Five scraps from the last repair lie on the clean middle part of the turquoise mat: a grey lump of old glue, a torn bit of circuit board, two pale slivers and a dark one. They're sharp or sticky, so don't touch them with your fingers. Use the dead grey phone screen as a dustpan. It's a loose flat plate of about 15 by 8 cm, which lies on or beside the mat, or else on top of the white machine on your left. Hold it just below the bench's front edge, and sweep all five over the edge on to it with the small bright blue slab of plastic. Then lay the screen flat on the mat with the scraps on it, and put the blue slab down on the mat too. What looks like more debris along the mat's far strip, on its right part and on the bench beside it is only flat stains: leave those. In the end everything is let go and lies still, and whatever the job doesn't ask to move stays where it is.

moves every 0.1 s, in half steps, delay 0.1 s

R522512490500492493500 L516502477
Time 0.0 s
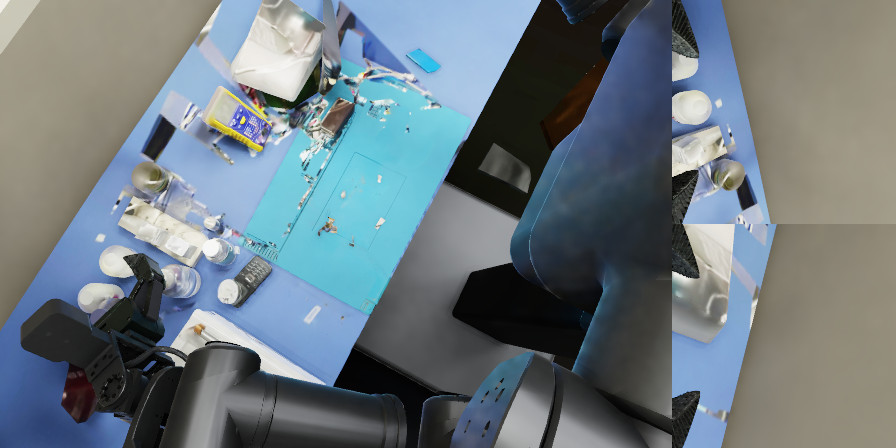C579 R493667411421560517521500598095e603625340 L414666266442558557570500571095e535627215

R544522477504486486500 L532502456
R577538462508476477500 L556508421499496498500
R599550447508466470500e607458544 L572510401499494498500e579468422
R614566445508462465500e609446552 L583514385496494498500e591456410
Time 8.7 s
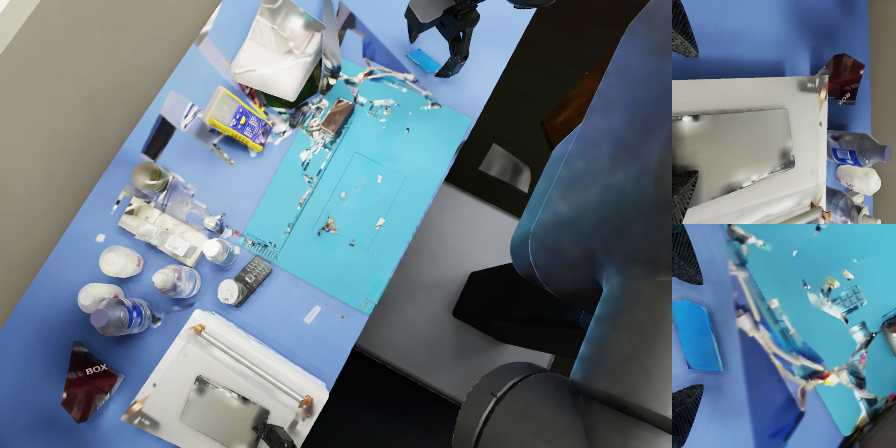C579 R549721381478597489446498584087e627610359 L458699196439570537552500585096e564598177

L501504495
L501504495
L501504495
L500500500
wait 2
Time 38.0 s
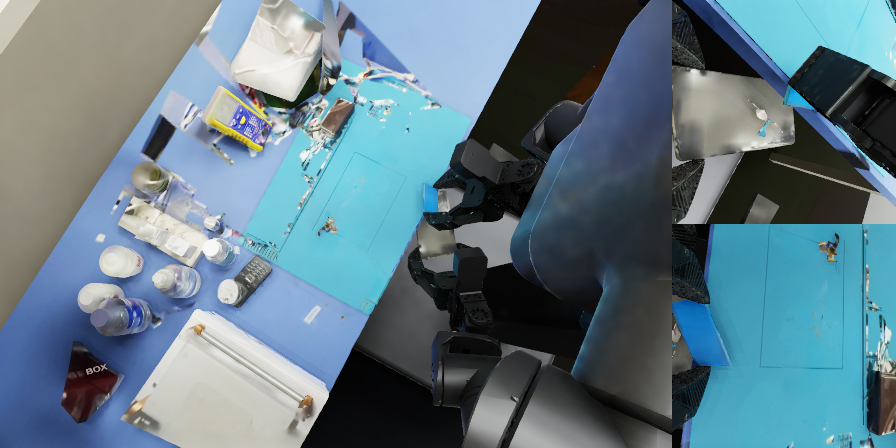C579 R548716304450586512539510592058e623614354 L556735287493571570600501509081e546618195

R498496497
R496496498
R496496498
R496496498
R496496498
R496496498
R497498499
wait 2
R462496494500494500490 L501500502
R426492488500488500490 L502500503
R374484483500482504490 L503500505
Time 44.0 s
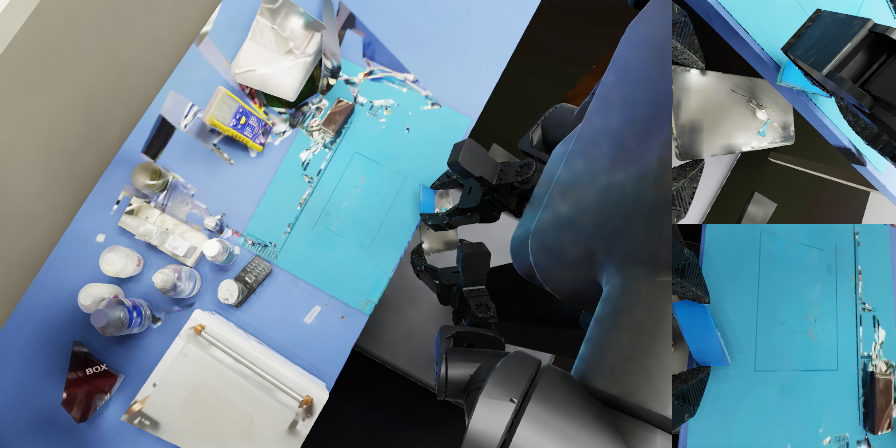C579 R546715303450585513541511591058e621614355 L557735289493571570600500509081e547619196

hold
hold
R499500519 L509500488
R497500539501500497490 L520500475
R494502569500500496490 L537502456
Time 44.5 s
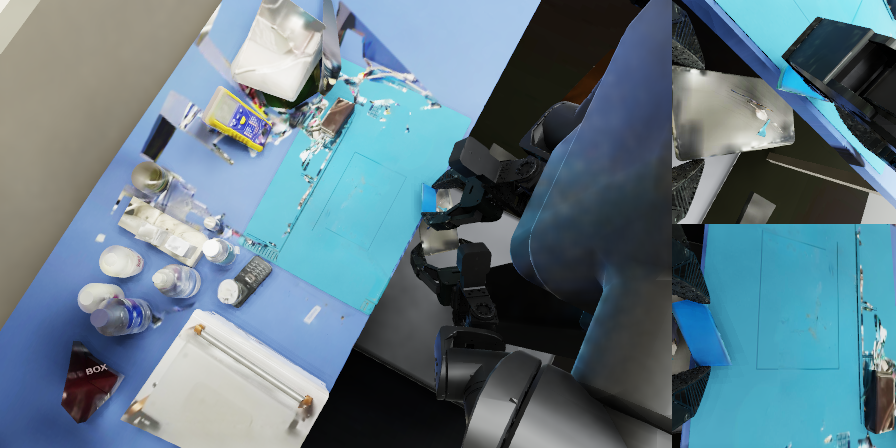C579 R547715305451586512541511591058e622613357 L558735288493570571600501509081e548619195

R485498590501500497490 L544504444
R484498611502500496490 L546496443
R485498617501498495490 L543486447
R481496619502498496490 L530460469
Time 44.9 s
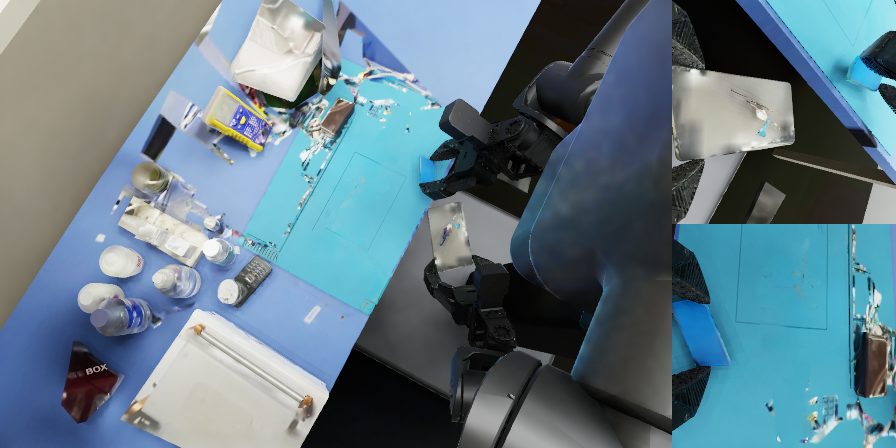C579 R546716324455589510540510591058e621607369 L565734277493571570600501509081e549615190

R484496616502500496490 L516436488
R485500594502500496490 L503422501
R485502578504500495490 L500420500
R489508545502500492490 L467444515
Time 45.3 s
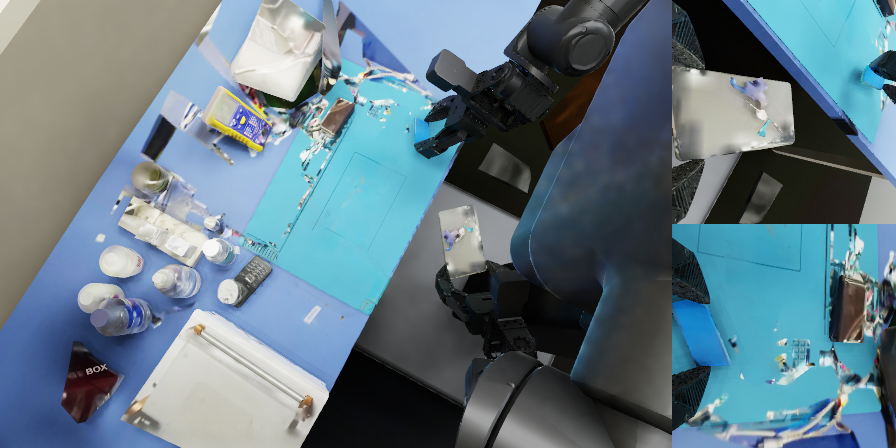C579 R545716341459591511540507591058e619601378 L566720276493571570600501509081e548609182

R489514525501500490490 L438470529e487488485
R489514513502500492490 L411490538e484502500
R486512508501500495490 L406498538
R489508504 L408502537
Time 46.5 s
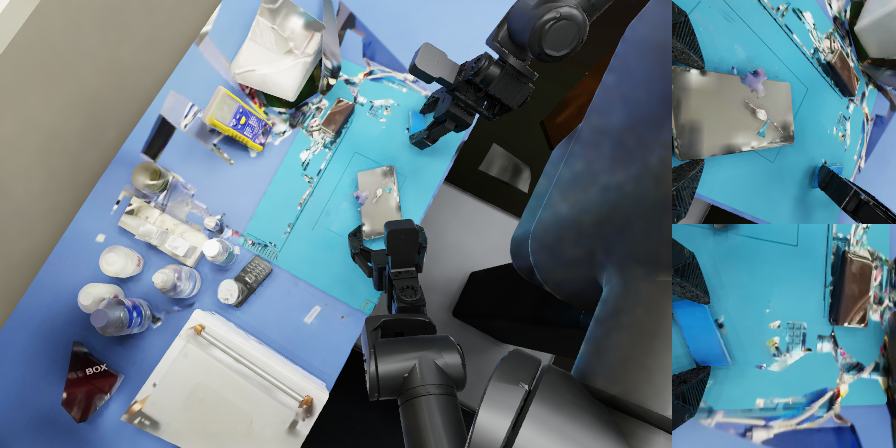C579 R544719345465593511540504591058e616602379 L524718296494571570600501508081e535614186

L489520504
L495514499
L497504499
hold
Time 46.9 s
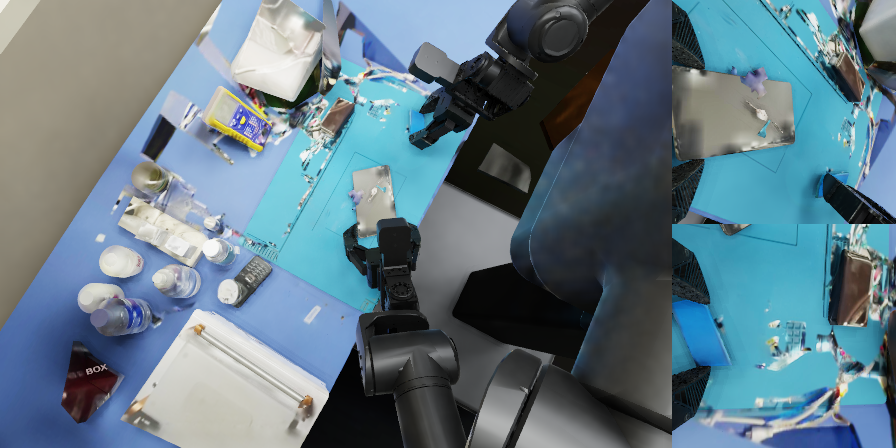C579 R544719345465593512540504591058e616602379 L523721296493571570600500509081e535615188

hold
R495486499 L499504498
R491474496 L499504498
R469470486 L499504498
R454476476501498502490 L499504498
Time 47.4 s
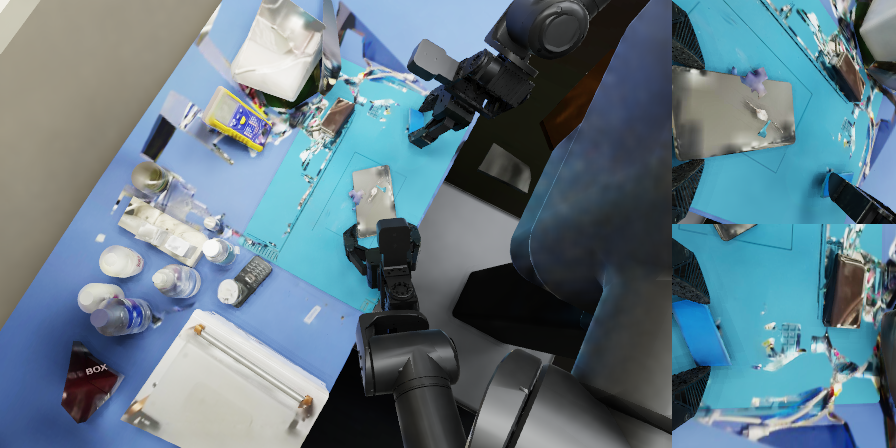C579 R542716344466593512541503591058e615602379 L523721296493571571600500509081e535616188

R432480463501498506490 L499504498499500498515
R427486454500498507490 L497504499499500498515
R426492453500496507490 L499504498500500500513
R427494457501496506490 L499502498500498500508
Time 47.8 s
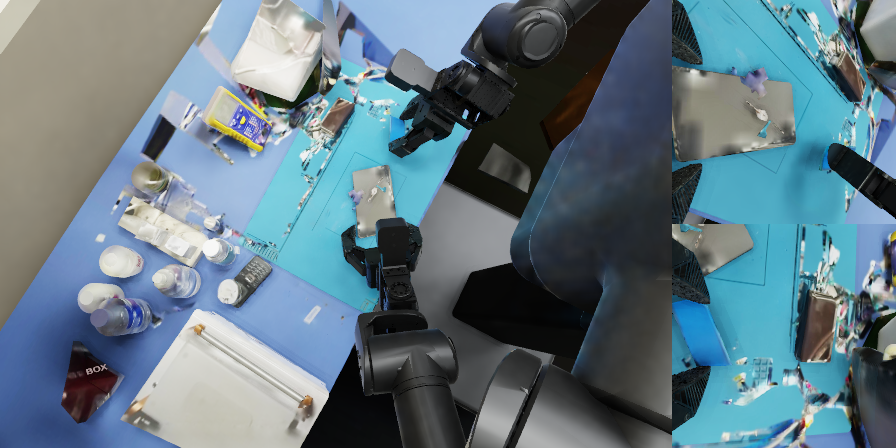C579 R531713338463592512539504592058e610607376 L523721296494571570600500509090e535615188

R432494454501496506490 L500480493
R434494450501496506490 L501458486
R440500449500498504490 L485454451
R443500445501498506490 L472462419
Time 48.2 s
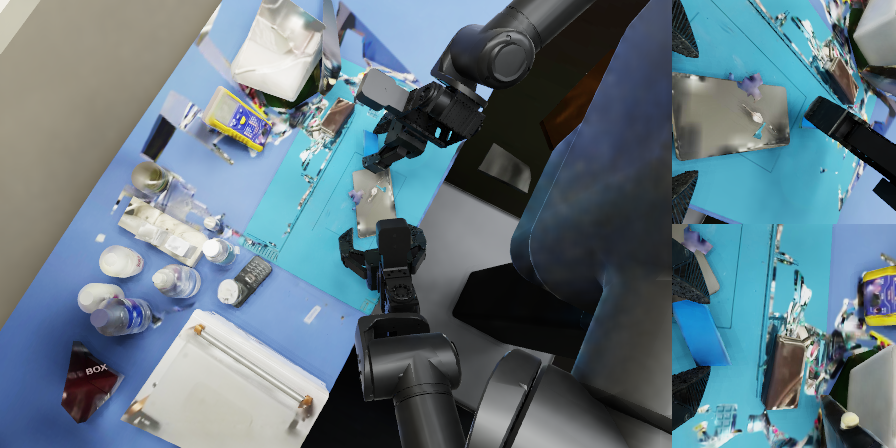C579 R517713330459590512537504593058e602613370 L522716294493570571600500509096e534612184

R449502444501496506490 L463474401
R456506440500496504490 L466478406
R460508442502496503490 L476486426
R462508439500496504490 L483492447
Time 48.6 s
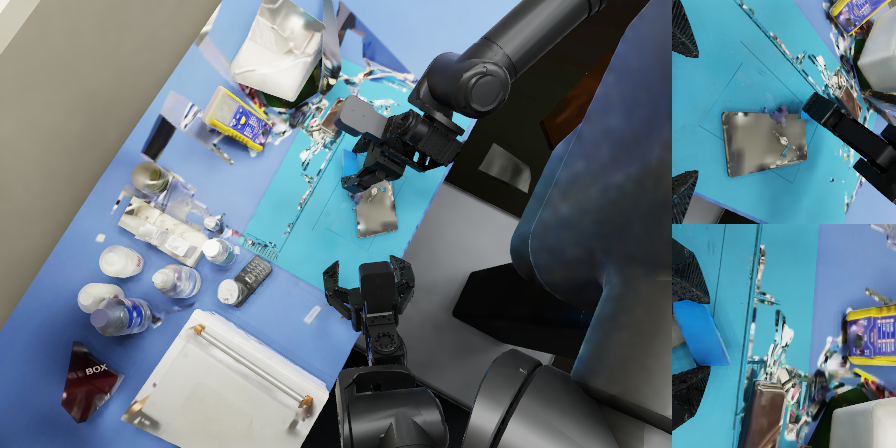C579 R507714320455588513536504593058e595619362 L514710277493571571600501510096e529602173

R464508442 L495496475
R469508446500498504490 L500500488
R476504458 L502500496
R485504467 L502500496
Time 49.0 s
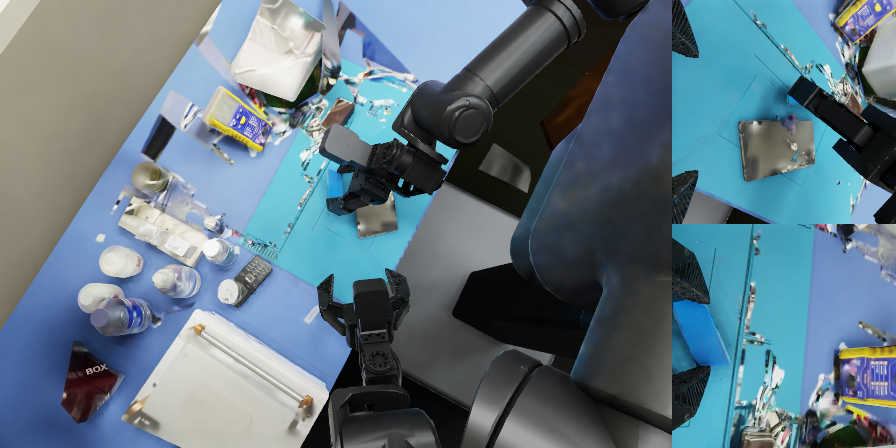C579 R500715309452587513534505594058e589623354 L513709272493571570600500509096e527598171

R491502484 Le511500498
R498500492 Le512502500
R502500496
R502500496
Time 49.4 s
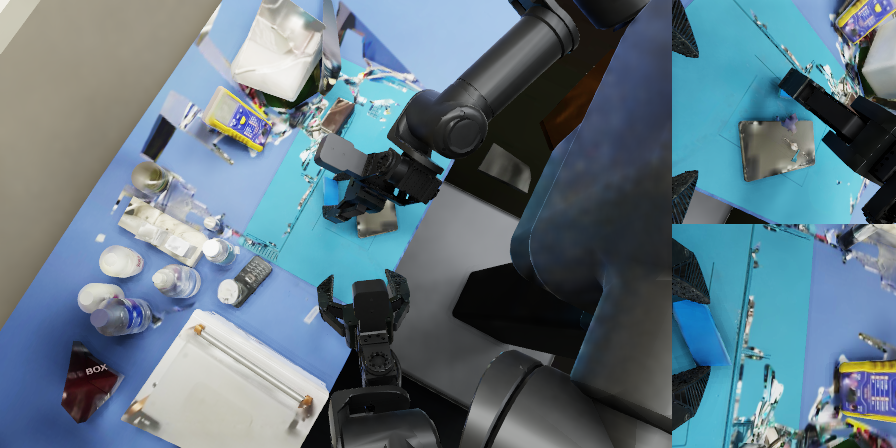C579 R498716308452587512534505594058e587623352 L513709272493571570600500510096e528598170

R502500496
R502500496
R502500496
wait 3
R506506499503498501490
R511512498
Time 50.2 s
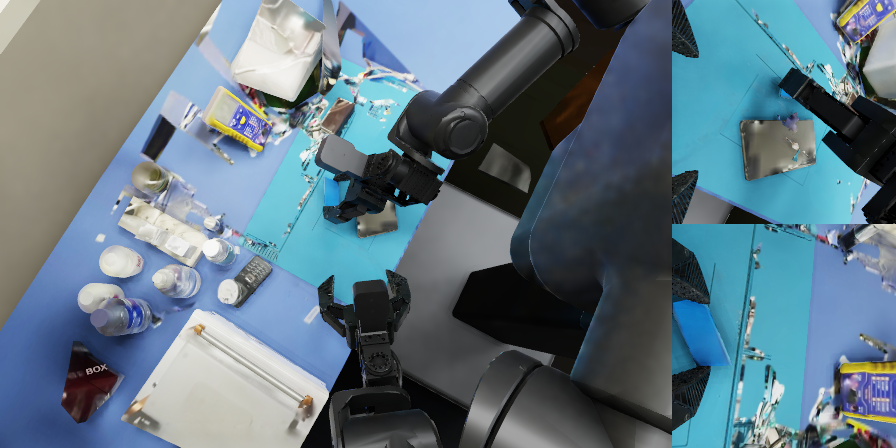C579 R499716308452587513534505594058e588623352 L513709272493571570600500510096e528598170

R518516499503500501490
R521514500
R522510499
R520506502
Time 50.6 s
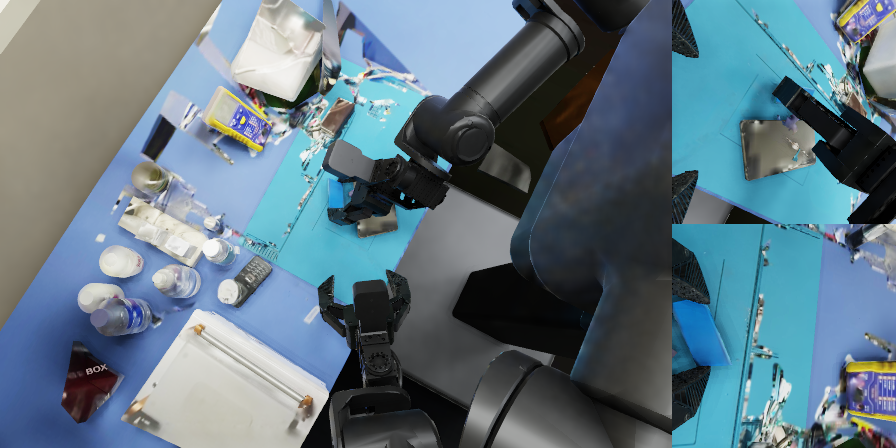C579 R501718307451586514533503594058e589624351 L513709272493571570600500510096e528598170

R518502503
R516500500
R514502501
R513502502
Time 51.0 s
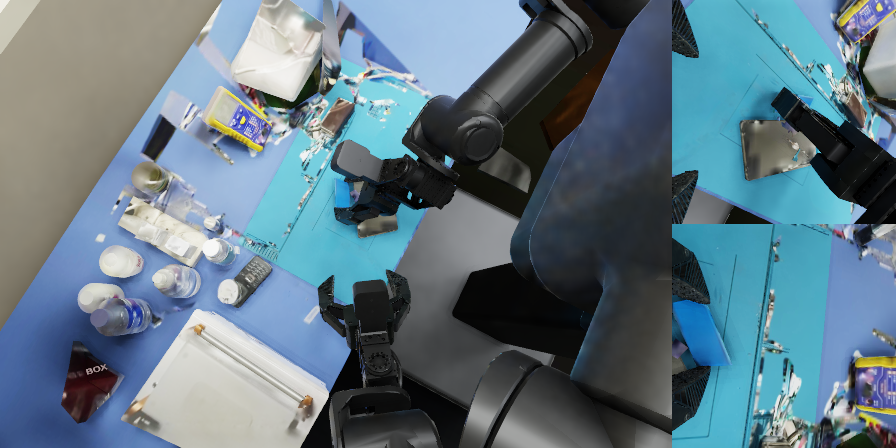C579 R504718308451586514533503594058e591623352 L513709272493571570600500510096e528598170

R513500502
R513500502
R508500502
R504502502
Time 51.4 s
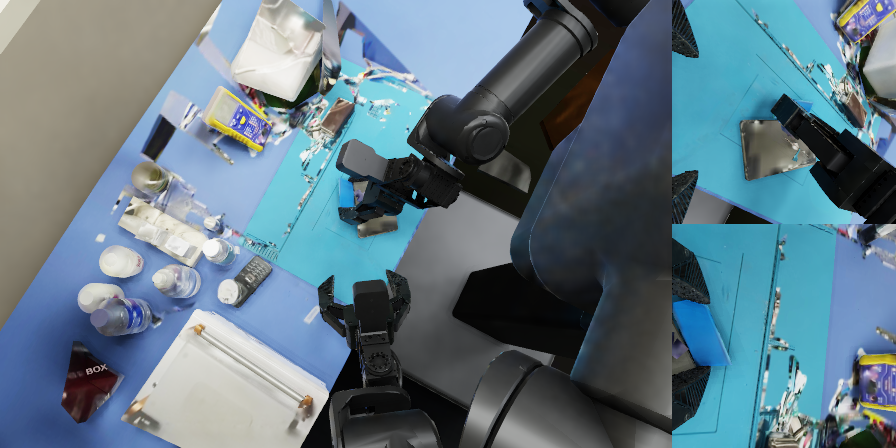C579 R506718308451586514533503594058e592623353 L513709272493571570600500510096e528598170

hold
hold
R495478503
R489456504
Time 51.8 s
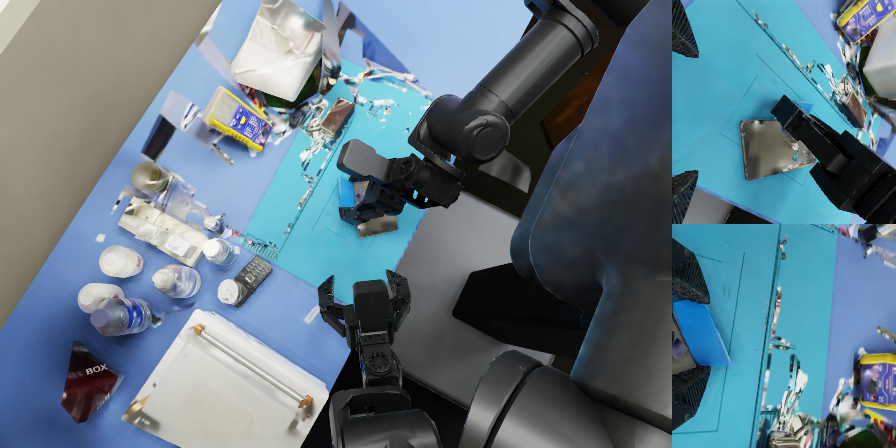C579 R507717308452586514533503594058e594622355 L513709272493571570600500510096e528598170

R509464543497506499490
R533482585495510499490
R560502615495510496490
R568506618494508497490
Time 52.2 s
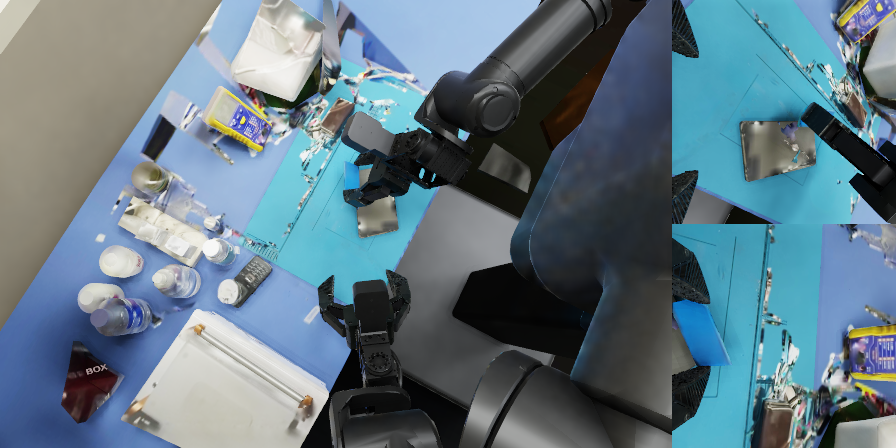C579 R510712317453587513537506593058e598619362 L513709272493571570600500510096e528598170

R576510615496508493490
R581512612498506492490
R571512595499502491490
R571514586503500489490
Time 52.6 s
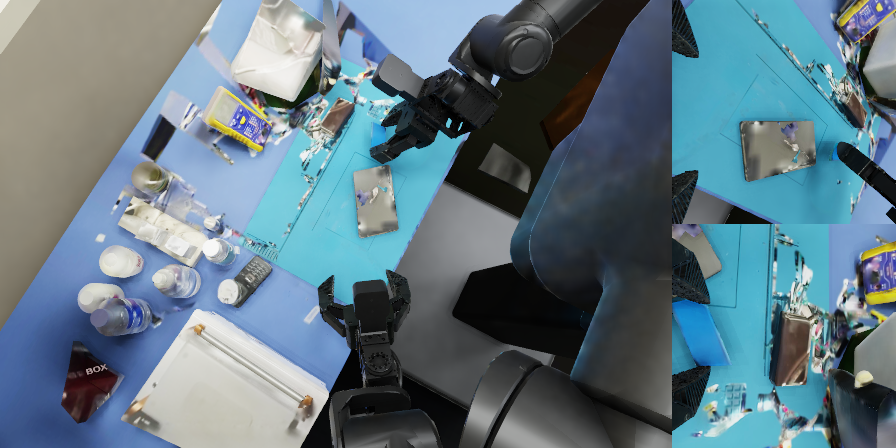C579 R525714338457590511541508591058e609609374 L513709272493571570600500510096e528598170

R545514557501500490490
R530518536501502490490
R511518519501500490490
R501516513501500490490
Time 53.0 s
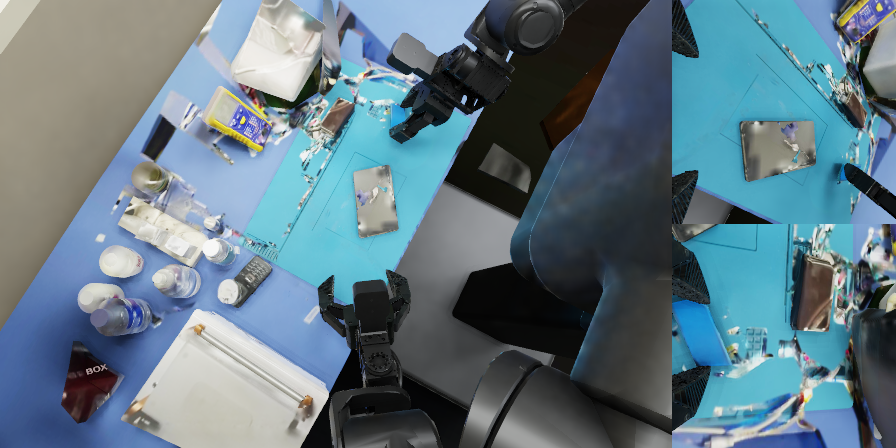C579 R535718348466593512541504591058e611604379 L513709272493571570600500510096e528598170

R491506508
R491500505
R498500504
R498500504
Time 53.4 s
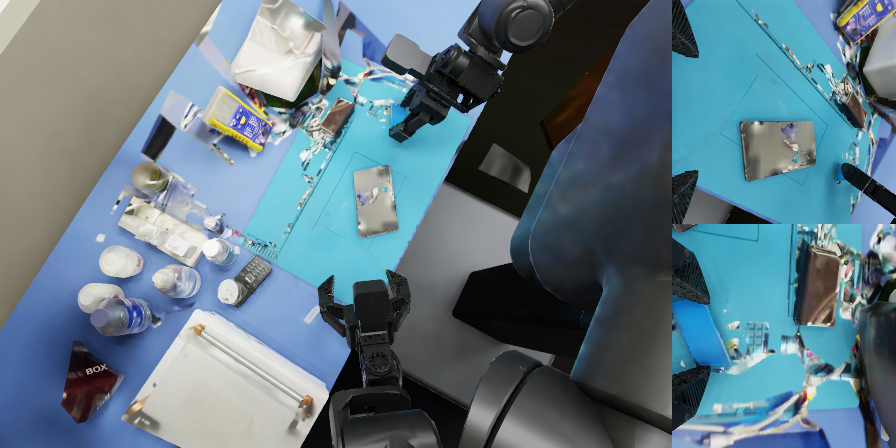C579 R534719349467594512542503591058e610604379 L513709272493571570600500510096e528598170

R498500504
R498500504
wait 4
R500500500500500500527
R500500500500500500527
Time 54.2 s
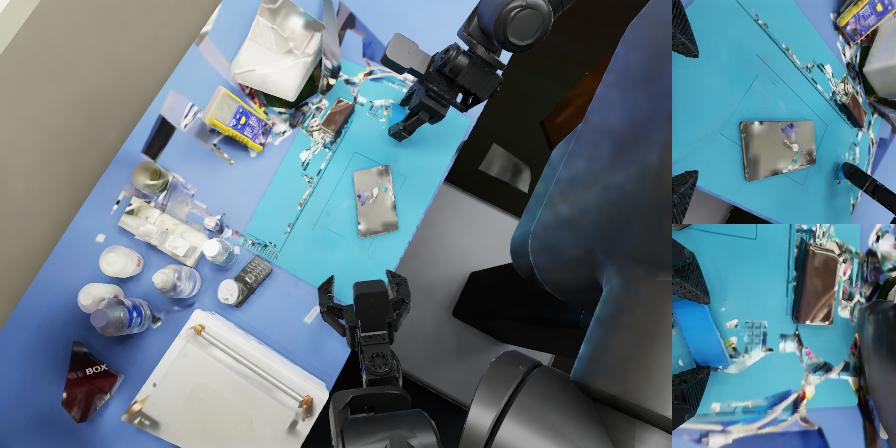C579 R534719349467594512542503591059e610604379 L513709272493571570600500510096e528598170

R500480500500500500524
R500462500500500500512
R508442507
R522434515
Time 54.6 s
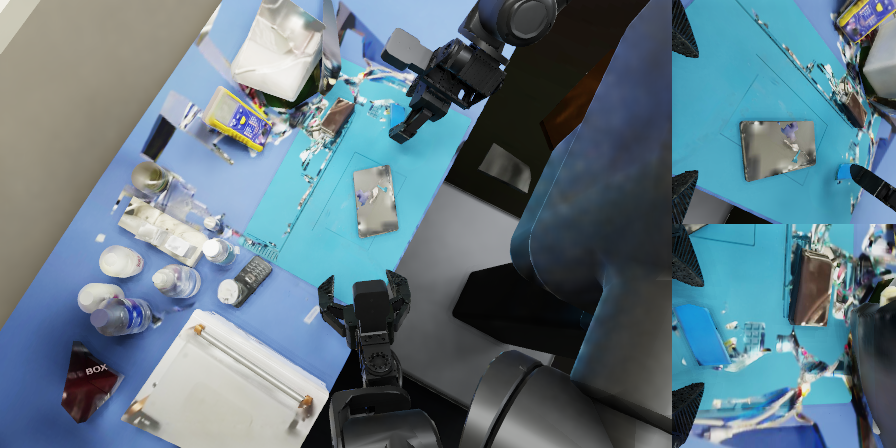C579 R534713349467594512542503591085e611601382 L513709272493571570600500510096e528598170

R525446515
R522462510
R512480505
R505494501
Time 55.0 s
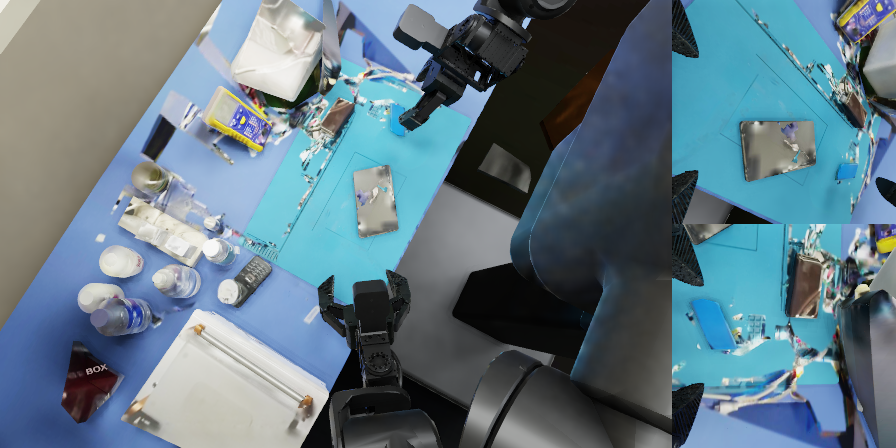C579 R537705351467594513542503591085e614595386 L513709272493571570600500510096e528598170

hold
hold
hold
hold
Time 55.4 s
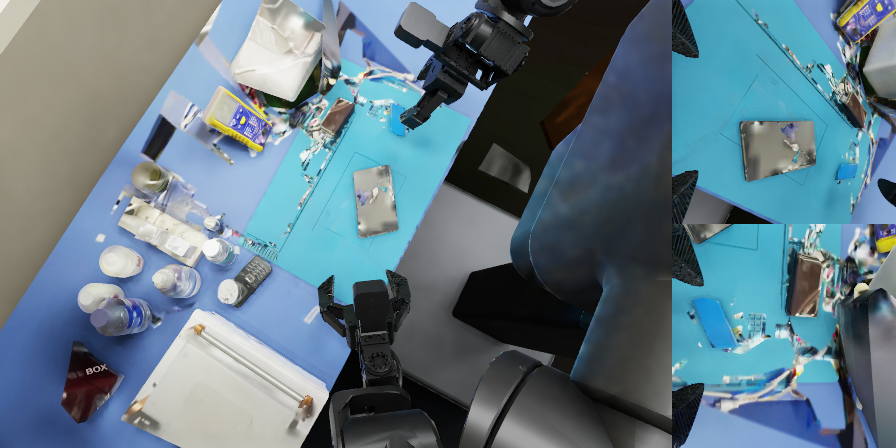C579 R537705352467594513542503591085e615594386 L513709272493571570600500510096e528598170

hold
hold
hold
hold
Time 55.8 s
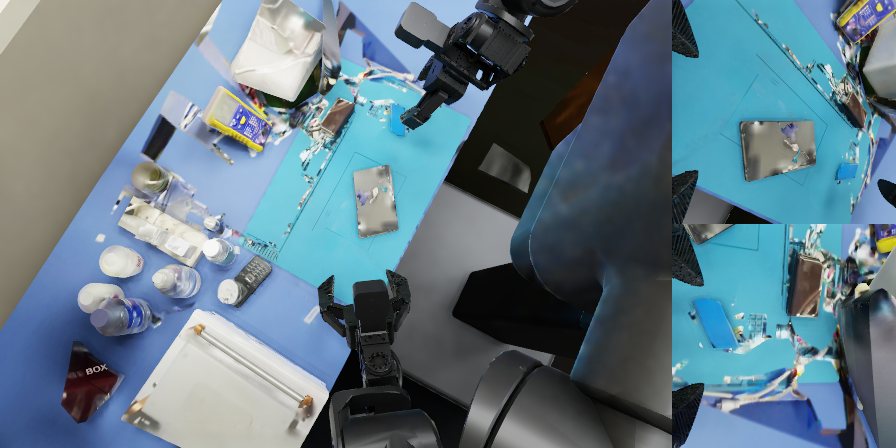C579 R538704351467594512542503591085e615594386 L513709272493571570600500510096e528598170

hold
hold
hold
hold
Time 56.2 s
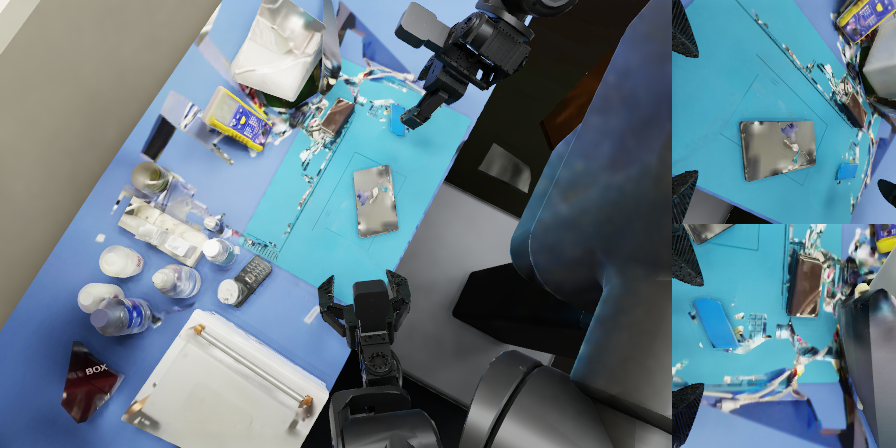C579 R538704351467594512542503591085e615594386 L513709272493571570600500510096e528598170

done
